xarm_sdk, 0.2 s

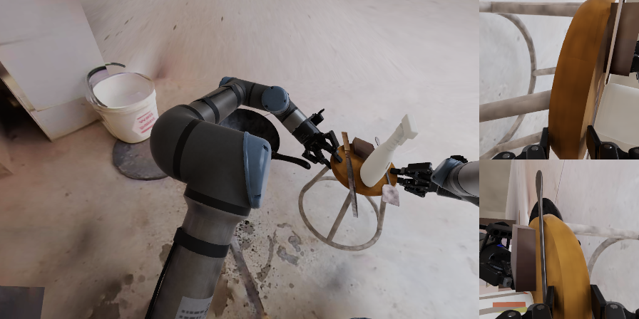R 450 -559 220, 56 74 -38, -15 -36 -92, 38. L 503 -374 225, -65 -65 -39, -11 -42 90, 39. Camera -4 -9 826, 66 -6 -75, -5 -100 4
right.set_servo_cartesian([449.9, -559.4, 220.0, -112.5, -5.3, -35.0])
right.set_gripper_position(366)
left.set_servo_cartesian([503.2, -374.4, 225.4, 113.3, 11.7, -40.3])
left.set_gripper_position(378)

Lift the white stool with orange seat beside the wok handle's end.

right.set_servo_cartesian([451.5, -608.2, 214.0, -112.3, -5.7, -35.5])
right.set_gripper_position(4)
left.set_servo_cartesian([505.9, -427.0, 217.3, 113.0, 11.9, -40.6])
left.set_gripper_position(1)
